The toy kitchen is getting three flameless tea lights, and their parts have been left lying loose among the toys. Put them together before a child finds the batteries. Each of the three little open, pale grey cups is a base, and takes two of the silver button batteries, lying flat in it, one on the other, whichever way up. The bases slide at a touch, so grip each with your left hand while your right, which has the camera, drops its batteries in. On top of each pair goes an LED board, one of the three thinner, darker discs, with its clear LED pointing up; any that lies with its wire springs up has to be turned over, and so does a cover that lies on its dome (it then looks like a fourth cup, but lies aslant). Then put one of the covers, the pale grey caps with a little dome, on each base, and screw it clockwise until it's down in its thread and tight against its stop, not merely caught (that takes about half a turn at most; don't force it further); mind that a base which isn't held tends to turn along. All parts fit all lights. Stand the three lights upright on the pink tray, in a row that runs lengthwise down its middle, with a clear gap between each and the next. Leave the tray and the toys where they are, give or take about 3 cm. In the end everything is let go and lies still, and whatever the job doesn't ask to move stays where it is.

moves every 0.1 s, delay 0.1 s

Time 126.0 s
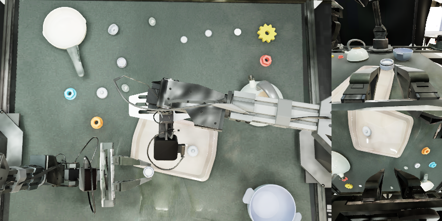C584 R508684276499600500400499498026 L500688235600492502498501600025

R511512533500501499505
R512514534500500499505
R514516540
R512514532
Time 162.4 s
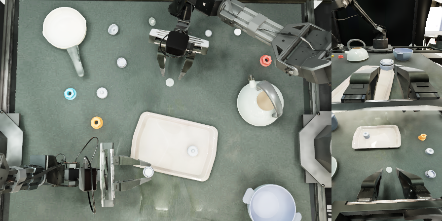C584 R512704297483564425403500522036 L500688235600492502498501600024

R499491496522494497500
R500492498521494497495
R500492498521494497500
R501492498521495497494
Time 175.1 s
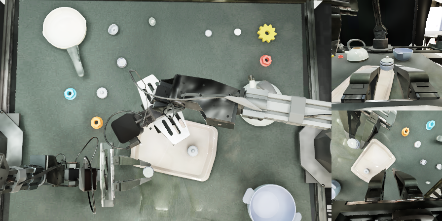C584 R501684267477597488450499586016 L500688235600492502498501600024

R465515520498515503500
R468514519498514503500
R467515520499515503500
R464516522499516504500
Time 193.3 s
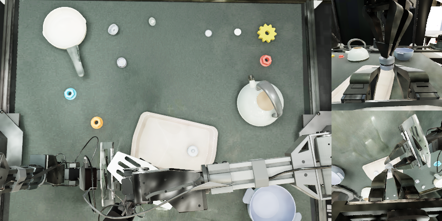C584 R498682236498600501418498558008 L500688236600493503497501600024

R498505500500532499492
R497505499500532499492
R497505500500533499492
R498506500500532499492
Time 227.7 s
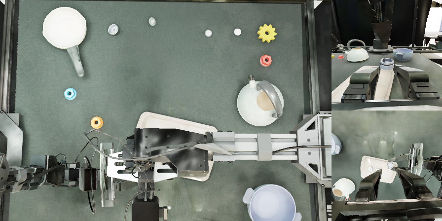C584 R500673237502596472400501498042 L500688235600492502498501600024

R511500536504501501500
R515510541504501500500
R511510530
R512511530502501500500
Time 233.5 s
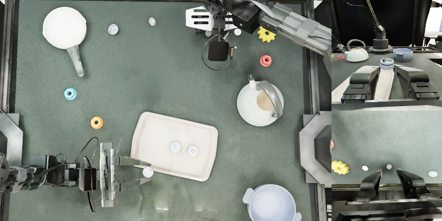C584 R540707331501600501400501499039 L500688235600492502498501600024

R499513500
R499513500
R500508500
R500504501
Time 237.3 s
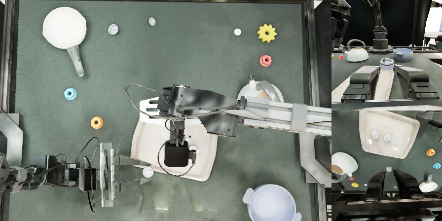C584 R513681270502600501400502500018 L500688235600492502498501600024

R484486468
R484487468
R482485465
R480483461
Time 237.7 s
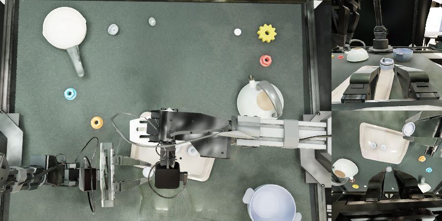C584 R509678260502600501400502500018 L500688235600492502498501600024

R485486467
R484485467
R482485465
R481483460
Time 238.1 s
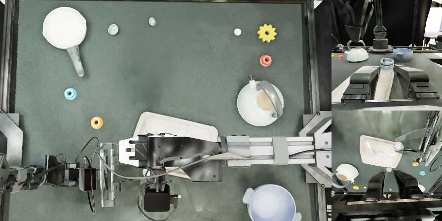C584 R504675250502600501400502500018 L500688235600492502498501600024

R486486466
R489496472
R489504477
R489507479
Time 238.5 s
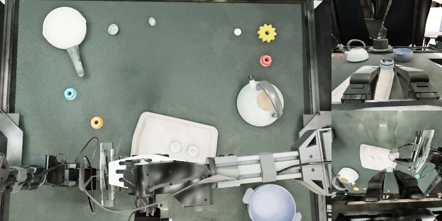C584 R500674241503600502400503499018 L500688235600492502498501600024

R492503483
R494502487
R496503491
R497506493
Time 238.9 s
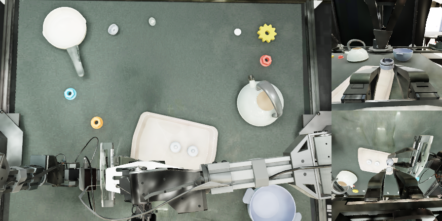C584 R498677238502600502400502499018 L500688235600492502498501600024

R498507493
R499506493
R499505493
R499506494
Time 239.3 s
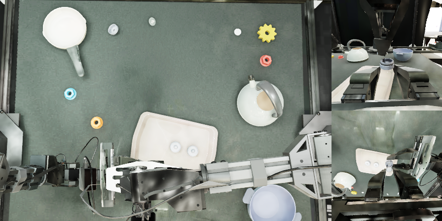C584 R498680238501600502400501499018 L500688235600492502498501600024

R499505493
R499501493
R499498493
R499497493
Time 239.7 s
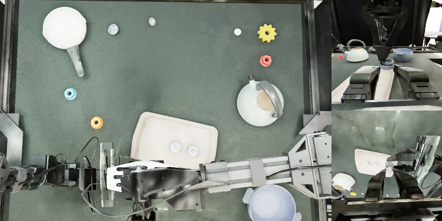C584 R498683238501600502400501499018 L500688235600492502498501600024

R499497493
R499497493
R499497494
R499497496
R499497498
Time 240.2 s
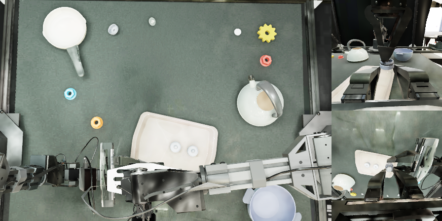C584 R498683236501600501400501499018 L500688235600492502498501600024

R499497499
R499497500
R499497500
R499497500
R499497500
R499498500
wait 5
R500500500500500500514
R500500500500500500509
R500500500500500500507
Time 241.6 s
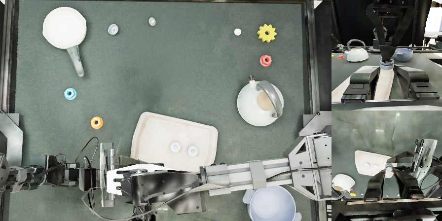C584 R498682236501600501400501499023 L500688235600492502498501600024

hold
hold
hold
R503484505
R506468510
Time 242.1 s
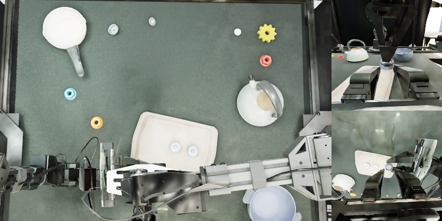C584 R498682236501600501400501499026 L500688235600492502498501600024

R513474521
R518490532
R522504541
R517508532
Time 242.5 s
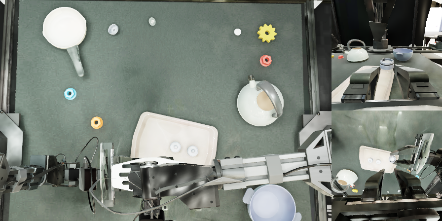C584 R502675241500600501400500498026 L500688235600492502498501600024

R519511530
R521513531
R525513536
R518511529
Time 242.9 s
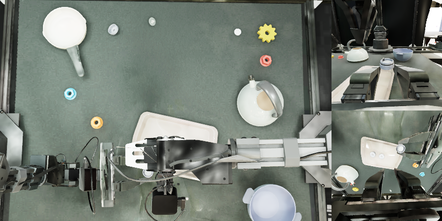C584 R508677251499600501400499498026 L500688235600492502498501600024

R519512530
R522514532
R526515537
R520512530
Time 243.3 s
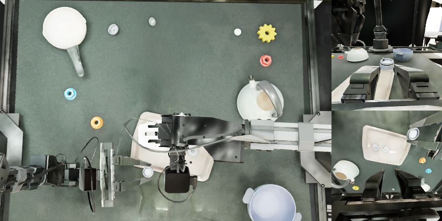C584 R514679261499600501400499498026 L500688235600492502498501600024

R520512529
R522514531
R526516536
R521513529
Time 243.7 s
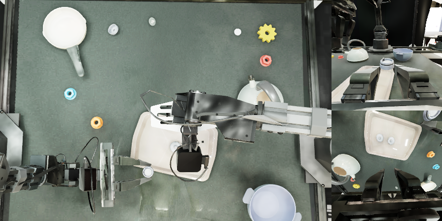C584 R519681268499600501400499498026 L500688235600492502498501600024

R522514528
R523516529
R527517535
R522514528
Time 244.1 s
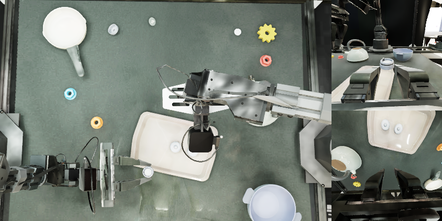C584 R526684280499600501400499498026 L500688235600492502498501600024

R522514528500501497505
R524516529500500497505
R528517535
R523514527
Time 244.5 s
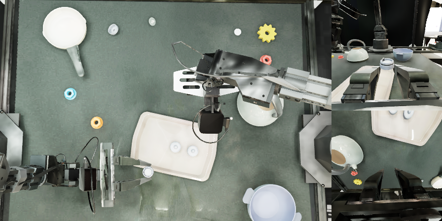C584 R531687289499600501400499498030 L500688235600492502498501600024

R523514527
R525516528
R529518534
R524515526
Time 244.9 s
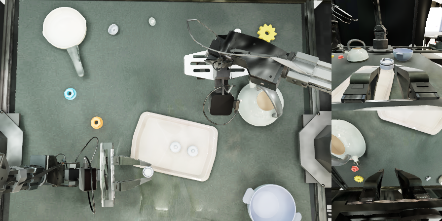C584 R537689299499600502400499498030 L500688235600492502498501600024

R523515525
R525516527
R529519533
R525518525498501497500
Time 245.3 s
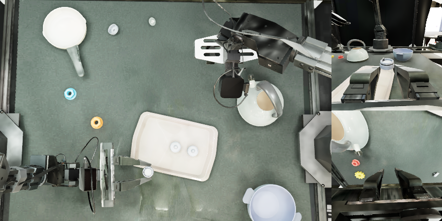C584 R543691309498600502400498498030 L500688235600492502498501600024

R524520523498500497500
R525522525497500497500
R529523530497500496500
R525520523498501496500
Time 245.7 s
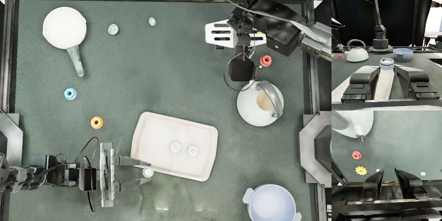C584 R548693317497600503400498498030 L500688235600492502498501600024

R522518522498500497500
R519518523
R521519524498500498500
R520517522
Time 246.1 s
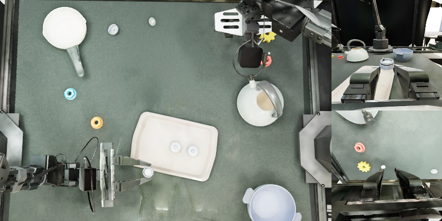C584 R556697326499600502400499498030 L500688235600492502498501600024

R515514515
R510517508498500498505
R507520504498500498505
R506520502
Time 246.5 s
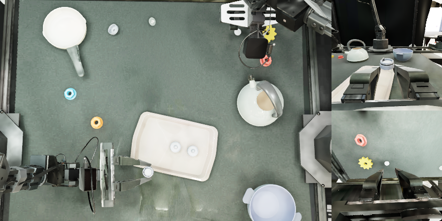C584 R559699331499600502400499499033 L500688235600492502498501600024

R507519502498500498500
R509520501498500497500
R509520500498500497500
R510521499497500497500
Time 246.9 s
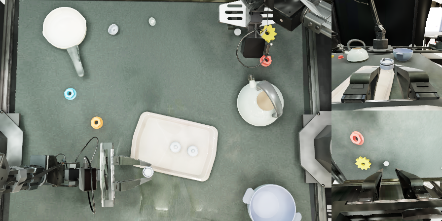C584 R558702333498600503400498499035 L500688235600492502498501600024

R511519498497500497500
R511517497497500497500
R510514497497500497500
R510514496497500497500
